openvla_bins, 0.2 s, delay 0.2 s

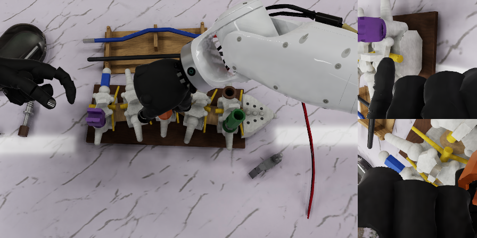R -30 -29 661, 7 36 93, 100 3 -8, 38, tips -23 -114 211, -12 -162 204, -24 -125 103, -9 -127 94, 10 -120 89. L -229 -28 644, 81 58 -13, 28 -18 94, 43, tips -15 132 200, -7 180 194, -15 136 94, 0 135 82, 16 127 79. Camera 700, -2 -35 -93

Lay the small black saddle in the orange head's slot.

128 128 128 128 128 128 143 123 133 129 125 123 130 128 128 128 128 128 128 128 128 128 128 128 128 128 128 128 123 128 128 128 128 128 128 128 128 128 128 128 128 128 128 128
